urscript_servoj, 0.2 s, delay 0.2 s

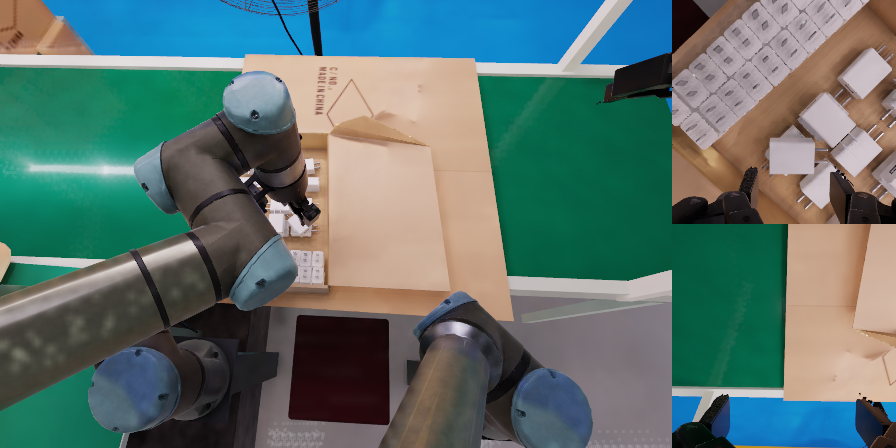R joints 45 -128 110 -96 -70 -40, 378 -362 427, 51 -1 -86, 0 100 -1, 87. L joints 38 -102 127 -115 -91 -8, 327 99 148, 0 0 -100, 69 72 0, 53. Camera 70 -8 750, 36 4 -93, 5 -100 -2
servoj([0.7869, -2.2258, 1.9211, -1.6809, -1.2164, -0.7054]) # right
rq_move(2) # right
servoj([0.6626, -1.7886, 2.2210, -2.0137, -1.5797, -0.1388]) # left
rq_move(100) # left

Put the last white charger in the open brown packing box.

rq_move(0) # right
servoj([0.6625, -1.8514, 2.0882, -1.8201, -1.5794, -0.1387]) # left
